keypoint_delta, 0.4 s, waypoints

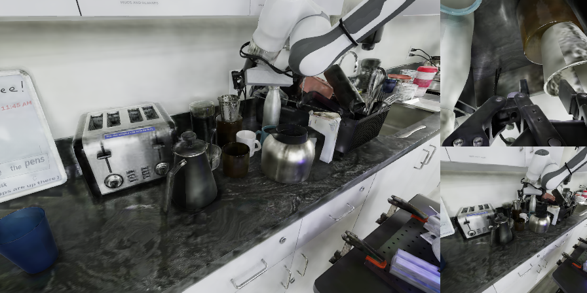R 85 215 761, -19 82 54, -98 -11 -19, 39. Camera 583, -1 50 87, 100 3 0

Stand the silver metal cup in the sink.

R486528521498502500490497498
